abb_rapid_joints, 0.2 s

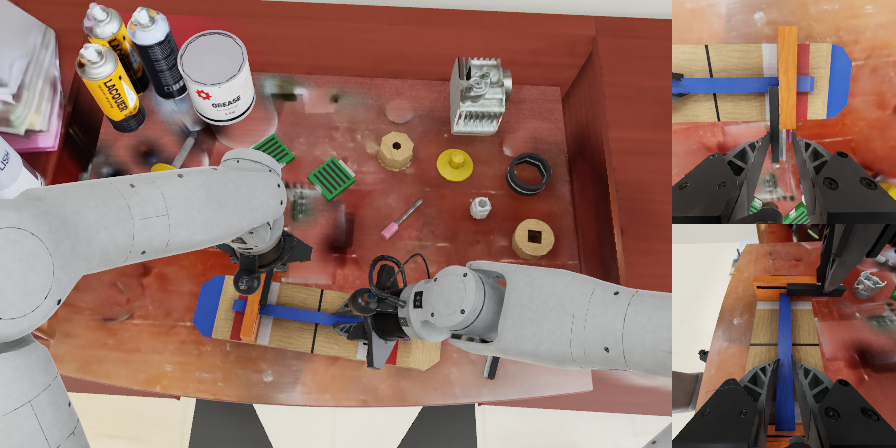R joints -157 47 126 -120 74 7 11, 321 0 44, 7 66 -75, 100 -10 0, 18. L joints 142 74 -119 -102 -1 -32 -32, 394 111 62, 1 0 -100, 11 99 0, 30. Camera 103 -12 972, 38 2 -93, 6 -100 0
T_ROB_R: MoveAbsJ [-156.8,47.3,125.7,-119.8,74.4,6.7,11.1], vmax, fine, tool0;
T_ROB_R: g_MoveTo 17.8;
T_ROB_L: MoveAbsJ [141.8,73.6,-119.0,-101.9,-0.7,-32.1,-32.2], vmax, fine, tool0;
T_ROB_L: g_MoveTo 29.6;

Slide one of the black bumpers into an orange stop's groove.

T_ROB_R: MoveAbsJ [-156.9,47.4,125.6,-119.7,74.4,6.8,11.1], vmax, fine, tool0;
T_ROB_R: g_MoveTo 0.0;
T_ROB_L: MoveAbsJ [142.0,73.6,-119.1,-101.5,-0.8,-32.3,-31.9], vmax, fine, tool0;
T_ROB_L: g_MoveTo 30.5;
